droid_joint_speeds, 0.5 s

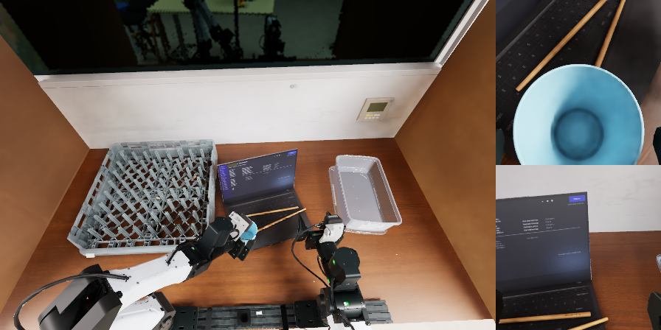R joints 2 1 2 -6 -4 5, 244 -230 189, 99 11 -8, 10 -99 -8, 93. L joints -45 74 27 7 -1 0, 238 2 95, 53 -54 -66, -71 -70 0, 93. Camera -62 -15 852, 63 -1 -78, -4 -100 -2

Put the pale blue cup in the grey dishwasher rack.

[0.00, 0.00, 0.00, 0.00, 0.00, 0.00, 0.00, -0.01, 0.18, 0.04, 0.13, -0.01, 0.00, 0.35]
